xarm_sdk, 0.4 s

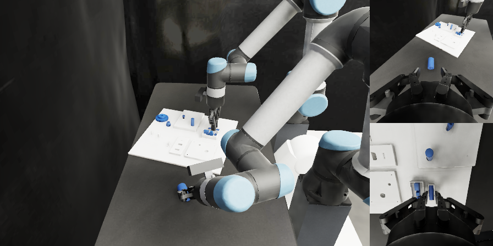R 382 -80 41, -2 2 -100, -28 -96 -1, 21. L 452 393 116, 31 -67 -67, -91 -42 0, 59. Camera 441 1030 771, 5 -84 -55, -100 -7 0
right.set_servo_cartesian([381.6, -80.5, 40.9, -179.4, 1.6, -16.2])
right.set_gripper_position(211)
left.set_servo_cartesian([452.2, 392.8, 116.0, 179.9, -47.9, -65.1])
left.set_gripper_position(592)

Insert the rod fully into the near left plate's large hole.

right.set_servo_cartesian([394.3, -83.6, 55.2, -179.4, 1.4, -15.9])
right.set_gripper_position(300)
left.set_gripper_position(597)
